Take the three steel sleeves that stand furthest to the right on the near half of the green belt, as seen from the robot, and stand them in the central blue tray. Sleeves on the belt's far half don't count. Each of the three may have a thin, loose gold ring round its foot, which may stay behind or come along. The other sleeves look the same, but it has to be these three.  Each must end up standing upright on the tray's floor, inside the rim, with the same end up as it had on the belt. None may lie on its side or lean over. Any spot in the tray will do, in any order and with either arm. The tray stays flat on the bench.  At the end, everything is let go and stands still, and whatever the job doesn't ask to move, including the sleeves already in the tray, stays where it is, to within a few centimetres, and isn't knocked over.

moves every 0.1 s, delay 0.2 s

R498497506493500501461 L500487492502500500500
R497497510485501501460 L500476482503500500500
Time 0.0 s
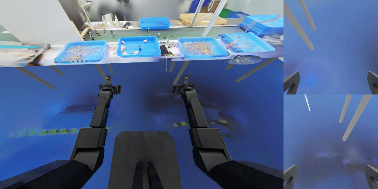C560 R578626351510553584599485497099e582602234 L441628350491555583599514501099e435603232

R497489516490500501474 L500474482504501500500
R494485523490499502495 L499475479504500500500
R492491522484500502500 L497472478504500500500
R493491521488500502500 L498474481504500500500
R492483526488500502500 L497471479504500500500
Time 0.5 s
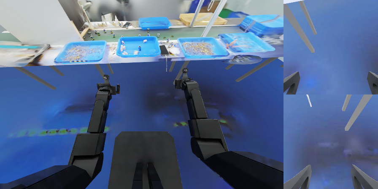C560 R576622356509569571599487500059e582600245 L442618345492550586599514502099e435604227

R488485524481500503500 L498466476504500500500
R486478529479500504500 L497460471506501500500
R486467531481500504500 L498459471506501500500
R489466524481500503500 L497458471506500501500
R490470516479500503500 L499457473506501500500
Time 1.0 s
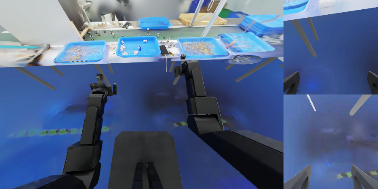C560 R573610369507587549599490503059e582590269 L442603335491544589599513503099e434603218

R492470511479500504500 L499458472506501500500
R519468504476499492500e580363558 L498458472506500501500
R529471498472502493500e551365551 L499460471506500501500
R526473497471503494500e518373545 L501458472506501500500
R529484498480505493500e505416527 L500474481503501500500
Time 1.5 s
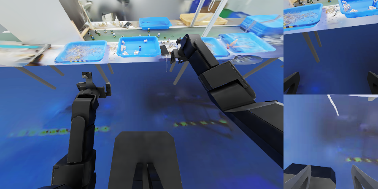C560 R561593376494597522599504511059e597560294 L441584323491535593599513505099e432602210

R531493501490506492500e500458511 L500488491
R523504499496505496500 L499500496
R513513495497503498500 L499502497
R508510496498502499500 L499503497
R506507497 L500502497
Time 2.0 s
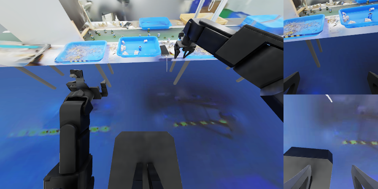C560 R566585376499600503600501509059e601530304 L441574318491530595599513505099e431601207

R507507497 L500502498
R506506497
R505504498
R503501500
hold
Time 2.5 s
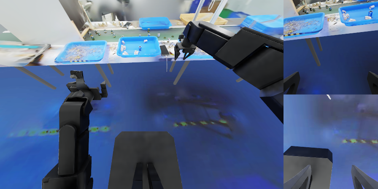C560 R567587375499600502600500508059e601531304 L441575317491531594599513505099e431600206

hold
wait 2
B505501501
B510502501
B514503500
B518504500
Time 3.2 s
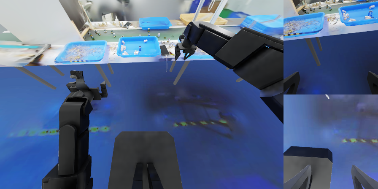C560 R568587375500600501600500508059e601531304 L441575317491532594599513505099e431600207

B520504500
B520504500
B520504500
B520504500
B520504500
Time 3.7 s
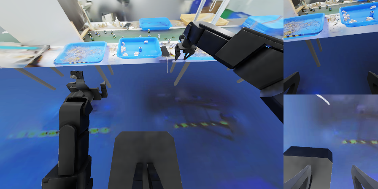C559 R565590375500600501600500507059e599534303 L439578317491532594599513505099e428603206

B520504500
B520505500
B520505500
B520505500
B520504500
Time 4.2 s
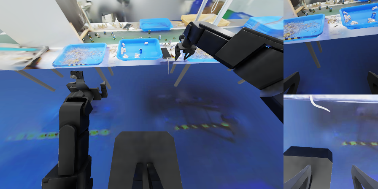C560 R568592373500600501600500509059e603535302 L442579313490532594599513506099e433604202

B520504500
B520504500
B521504500
B521505500
B521505500
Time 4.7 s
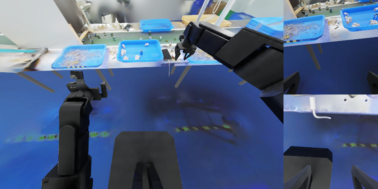C560 R565593373500600501600500507059e598536302 L438580315491532594599513505099e428606204

B520505500
B520504500
B520504500
B520504500
B520504500
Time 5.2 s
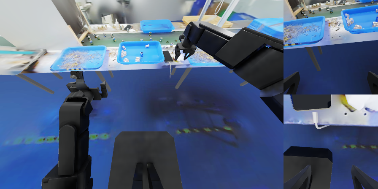C560 R566590374500600501600500507059e599534303 L439578317491532594599513505099e429603206

B520504500
B520504500
B520504500
B520505500
B520505500
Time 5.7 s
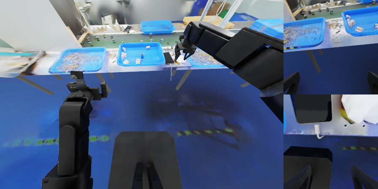C560 R564591375500600501600500508059e598535304 L438579317491532594599513505099e428604206

B520505500
B520504500
B520504500
B520504500
B520504500
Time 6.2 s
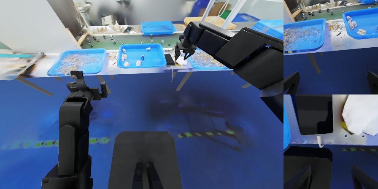C560 R569589373500600501600500508059e603532302 L443577316491532594599513505099e433602205

B521505500
B521505500
B521505500
B520504500
B520504500
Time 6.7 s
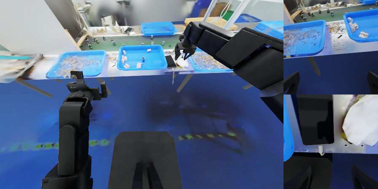C559 R566591374500600501600500508059e600535303 L440579316491532594599513505099e429604205

B520504500
B520504500
B520504500
B520505500
B520505500
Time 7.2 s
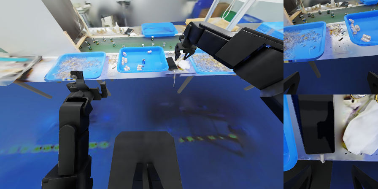C560 R568591372500600501600500507059e601534301 L441579316492532594599513504099e429604205

B520505500
B520504500
B520504500
B521504500
B521504500
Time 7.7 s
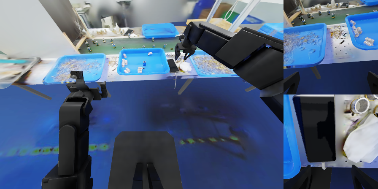C560 R564586377500600501600500508059e598530306 L438574318490532594599513506099e429599207

B521504500
B520505500
B520505500
B520505500
B520504500
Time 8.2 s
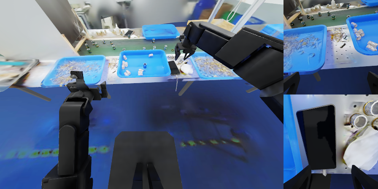C559 R568592380500600501600500508059e602535309 L442580321491532594599513505099e432605210

B520504500
B520504500
B520504500
B520504500
B520504500
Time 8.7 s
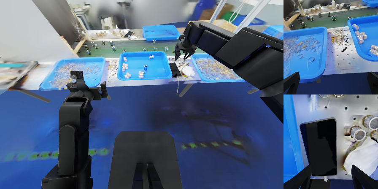C560 R566591373500600501600500508059e600535302 L440579315491532594599513505099e429604204

B520505500
B520505500
B520505500
B521504500
B521504500
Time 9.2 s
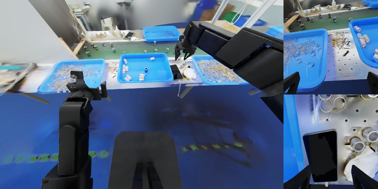C560 R568592373500600501600500506059e600535301 L440580317493532595599513503099e428605206

B521504500
B520504500
B520505500
B520505500
B520505500
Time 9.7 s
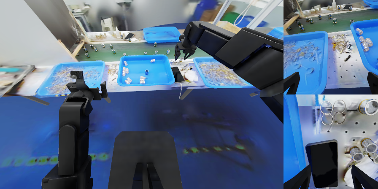C560 R565588372500600501600500507059e598531300 L438575314492532594599513504099e428600204

B520504500
B520504500
B520504500
B520504500
B520504500
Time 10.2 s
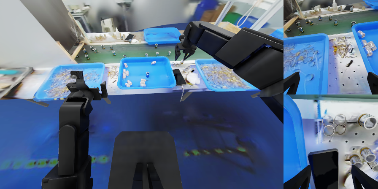C560 R565593374500600501600500508059e599536303 L439581315491532594599513505099e429606204

B520504500
B520504500
B520505500
B520505500
B520505500
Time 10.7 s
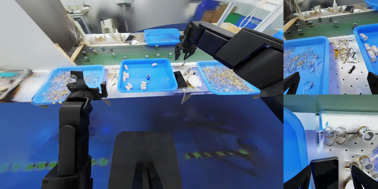C560 R564591379500600501600500508059e598535308 L438579320491532594599513505099e428604209

B521504500
B521504500
B521504500
B520504500
B520505500
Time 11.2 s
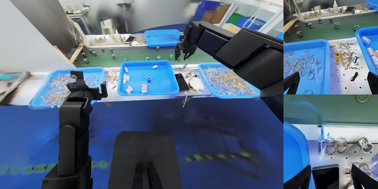C560 R568590372500600501600500507059e602534301 L442578315491532594599513505099e431603204

B520505500
B520505500
B520504500
B520504500
B520504500
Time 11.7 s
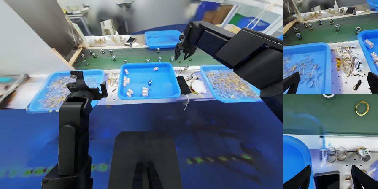C560 R565589373500600501600500508059e599532301 L439577314491532594599513505099e429602203

B520504500
B520504500
B520504500
B520505500
B520505500
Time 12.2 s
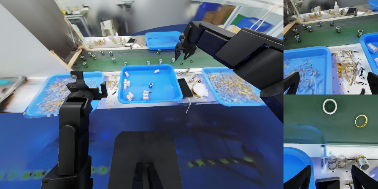C560 R568592373500600501600500508059e601535301 L441580314491532594599513505099e431605203

B521505500
B521504500
B521504500
B520504500
B520504500
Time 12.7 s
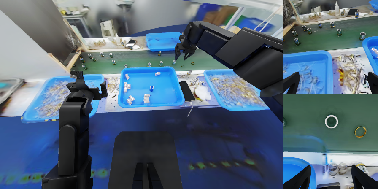C560 R565592372500600501600500508059e599536301 L439580314491532594599513505099e429605203

B520505500
B520505500
B520505500
B520504500
B520504500
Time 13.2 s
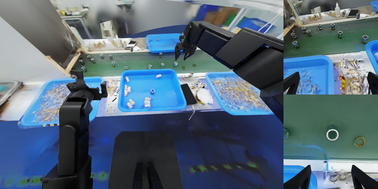C560 R567592374500600501600500508059e600536303 L440580316491532594599513505099e430605205

B515503500
B511502500
B506502500
hold
hold
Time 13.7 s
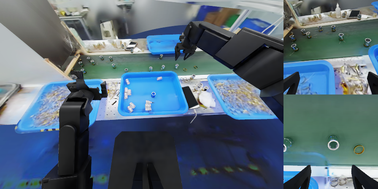C560 R564591374500600501600500509059e598534303 L438579314490532594599513506099e429604203

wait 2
R502512503
R503524506
R505533503
R500533499497501500500e489504505
R498526499e490500505
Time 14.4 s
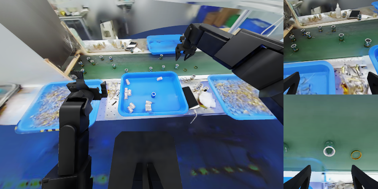C560 R566595376500600503600500508059e598535303 L438579314490532594599513506099e429604203

R502519500
R500508503
R497508501
R497509501
R496511500e494496504
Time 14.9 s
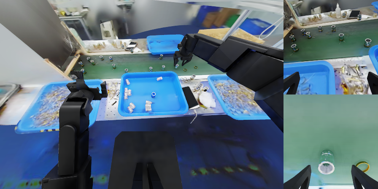C560 R567605376500600500600500508059e594537305 L438579314490532594599513506099e429604203

R497513498e494495504
R501510499
R499503503
R496501503
R495501501
